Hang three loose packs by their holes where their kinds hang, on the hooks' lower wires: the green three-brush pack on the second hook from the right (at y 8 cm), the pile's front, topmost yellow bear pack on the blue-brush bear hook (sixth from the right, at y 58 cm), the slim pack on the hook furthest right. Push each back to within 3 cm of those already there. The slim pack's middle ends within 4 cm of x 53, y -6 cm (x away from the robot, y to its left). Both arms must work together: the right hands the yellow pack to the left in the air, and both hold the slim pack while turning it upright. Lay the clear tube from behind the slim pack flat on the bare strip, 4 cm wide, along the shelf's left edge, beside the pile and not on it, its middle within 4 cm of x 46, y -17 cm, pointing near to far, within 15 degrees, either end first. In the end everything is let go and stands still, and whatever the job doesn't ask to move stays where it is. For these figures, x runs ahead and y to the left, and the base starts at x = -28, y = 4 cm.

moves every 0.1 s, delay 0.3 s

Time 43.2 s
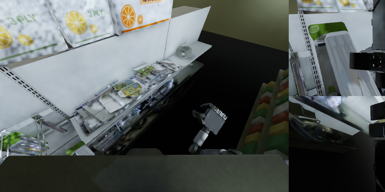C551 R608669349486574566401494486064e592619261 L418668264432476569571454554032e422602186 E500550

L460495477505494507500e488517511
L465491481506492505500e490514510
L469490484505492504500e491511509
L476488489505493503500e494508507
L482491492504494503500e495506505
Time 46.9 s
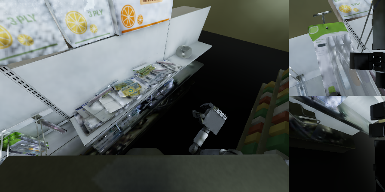C551 R608669349486574566401494486064e592619261 L365660239428452550568461562032e396615191 E500550

hold
hold
hold
hold
L497502502e497502503
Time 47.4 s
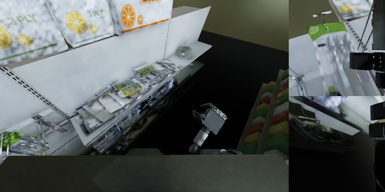C551 R608669349486574566401494486064e592619261 L365660239427452550568461562032e398614190 E500550

L492504507e494505506
L490504509e493504506
L495502505e496502503
hold
hold
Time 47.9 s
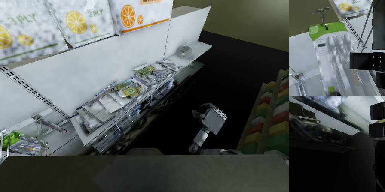C551 R608669349486574566401494486064e592619261 L364661241427453550568461562032e397615191 E500550

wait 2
L491502510500500499500e497504505
L471505533e490511515
L457503549500499499500e485514522
L464499540e488510518
L484497517e494504508
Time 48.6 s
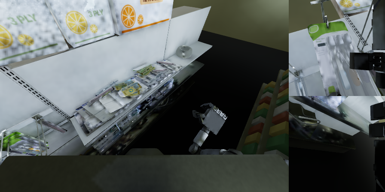C551 R608669349486574566401494486064e592619261 L359662245426455550567460563032e395616193 E500550

L497498504
hold
hold
hold
L496501505e497501502
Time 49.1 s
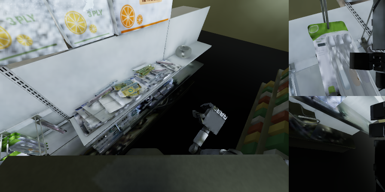C551 R608669349486574566401494486064e592619261 L347662258426454549566460563032e390620200 E500550

L485502518e486502507
L474503532501500499500e474502513
L469503538e467501517
L470501534499501500500e469499516
L479500522e480498511
L492499509e491499505
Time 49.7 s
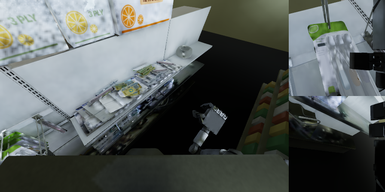C551 R608669349486574566401494486064e592619261 L339663267425454548566459563032e385621203 E500550

L499500502
hold
hold
hold
hold
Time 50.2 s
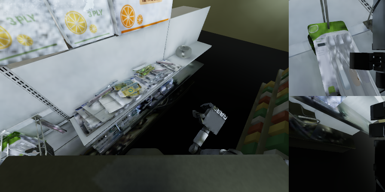C551 R608669349486574566401494486064e592619261 L332663275425455549566460564032e377620207 E500550

hold
hold
L500500499500500501539
L500500499500500501539
L500501498500500500512
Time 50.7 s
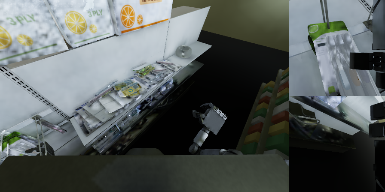C551 R608669349486574566401494486064e592619261 L332663275425455549566460563032e377620207 E500550

L500500497
L500500497
L501500498
L501501498
L500501497
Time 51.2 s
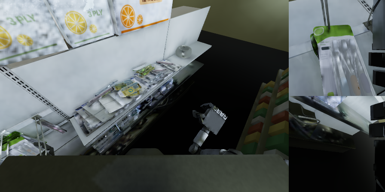C551 R608669349486574566401494486064e592619261 L332663274426454549566460563070e376620207 E500550

L500500497
hold
hold
hold
hold
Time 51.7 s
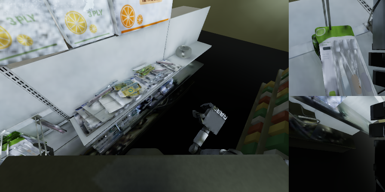C551 R608669349486574566401494486064e592619261 L332663273426454549566460563070e377620207 E500550

L510502491e508501496
L531504472e524502487
L543504458e535501482
L533502464e527499486
L514502483e512499494
L502501496
hold
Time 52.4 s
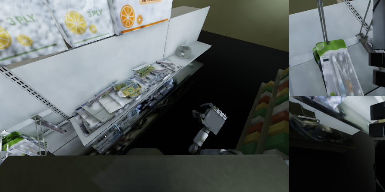C551 R608669349486574566401494486064e592619261 L346665261426454550567460563070e386621202 E500550

hold
hold
hold
hold
L502500501e501500499
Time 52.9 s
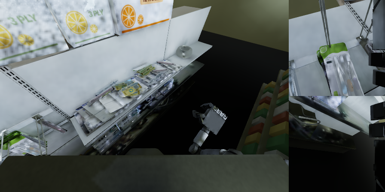C551 R608669349486574566401494486064e592619261 L348665258426454549566460563070e388620201 E500550

L507502501499502499500e503498496
L514505502498504498500e504496493
L521506503497506498500e506494489
L529506503496508497500e509492486
L535506503496508495500e510490483
L541504504496509494500e511487481
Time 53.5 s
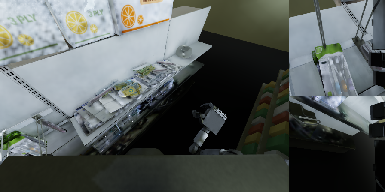C551 R608669349486574566401494486064e592619261 L351666260427456553569461561070e390619198 E500550

L549502504496509493500e511485480
L552497504498508492500e512483480
L557492505499508490500e511481481
L559487505499507488500e512479480
L559480507500505486500e512477480
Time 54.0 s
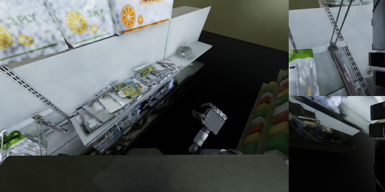C551 R608669349486574566401494486064e592619261 L373668262433468567573457553070e395612189 E500550

L557474507500502485500e512475481
L553468508500501484500e512474482
L548461511501499483500e511474485
L540459512501497484500e510474486
L532458512500496484500e509475488
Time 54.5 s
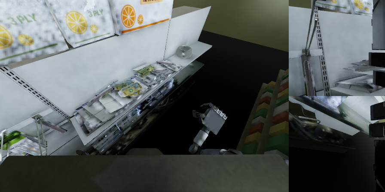C551 R608669349486574566401494486064e592619261 L404658266433485573565440547070e402600179 E500550

L524458513500495484500e509476490
L516460513500494485500e508479492
L510463513500494486500e506481494
L505468511500494488500e505484496
L502475508500495490500e504487497
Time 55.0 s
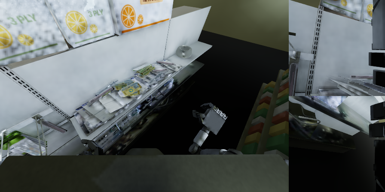C551 R608669349486574566401494486064e592619261 L421638272428504569543425550070e406588172 E500550

L500483506500497493500e503492498
L499490504500498497500e502496499
L500497501e501499500
hold
hold
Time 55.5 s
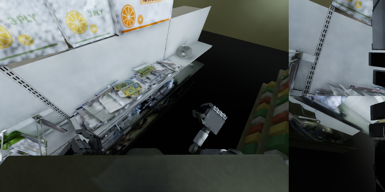C551 R608669349486574566401494486064e592619261 L424622277424520562522418553070e409579170 E500550

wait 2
L502501503e500503501
L508504511500502499500e503510504
L515507522499504499500e506518508
L521508533498505499500e508524512
L524508542497505499500e510530517
